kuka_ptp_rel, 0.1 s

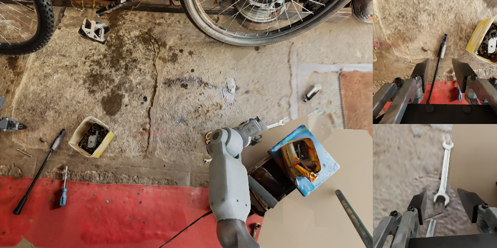R joints -36 77 17 40 58 -5 48, 566 -458 34, 34 -55 -76, -85 -53 0, 49. L joints -30 -32 100 -83 -120 41 -16, 494 366 224, 14 -6 -99, -11 -99 5, 36. Camera 322 -163 1028, 25 -1 -97, 4 -100 2

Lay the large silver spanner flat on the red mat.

R: PTP_REL {A1 0.26, A2 -0.54, A3 -1.54, A4 -0.31, A5 1.22, A6 0.45, A7 0.06}
R: GRIP(48.3)
L: GRIP(35.7)
